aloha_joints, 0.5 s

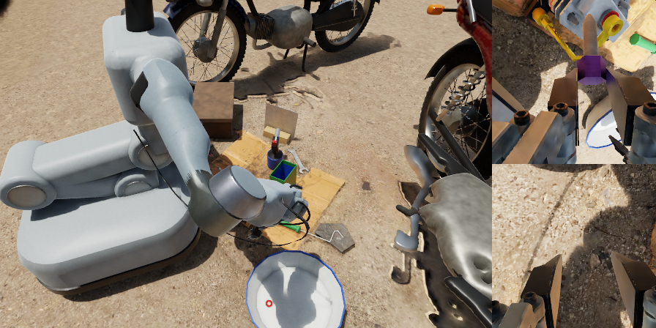R joints -14 12 -66 100 -20 33 -45, 188 -328 168, -27 32 -91, 61 79 10, 36. L joints 77 -19 30 -135 -151 -28 -13, 148 72 241, 29 -53 -80, 86 -21 46, 19. Camera -20 -871 1109, 24 66 -71, 94 -35 0
[1.349, -0.336, 0.520, -2.357, -2.627, -0.481, -0.221, 0.19, -0.249, 0.206, -1.154, 1.746, -0.355, 0.579, -0.790, 0.36]

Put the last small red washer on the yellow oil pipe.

[1.349, -0.336, 0.520, -2.357, -2.627, -0.481, -0.221, 0.00, -0.272, 0.121, -1.162, 1.717, -0.628, 0.639, -0.632, 0.36]
